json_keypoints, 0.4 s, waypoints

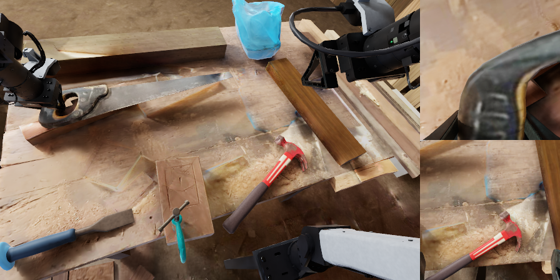R 274 -322 320, 46 0 -89, 1 -100 0, 98. L 520 253 52, 21 -8 -97, -25 -97 2, 45. Camera 53 1 567, 46 -24 -85, -26 -96 13
{"right": {"points": [218.9, -322.0, 426.3, 273.2, -262.9, 319.4, 273.9, -381.1, 319.7]}, "left": {"points": [493.9, 261.9, 169.2, 511.6, 221.1, 53.2, 527.6, 284.1, 51.6]}}

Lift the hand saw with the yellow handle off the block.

{"right": {"points": [218.8, -322.0, 426.4, 273.3, -262.9, 319.5, 273.9, -381.1, 319.8]}, "left": {"points": [427.0, 272.5, 210.8, 457.6, 247.4, 97.1, 461.7, 266.9, 95.7]}}
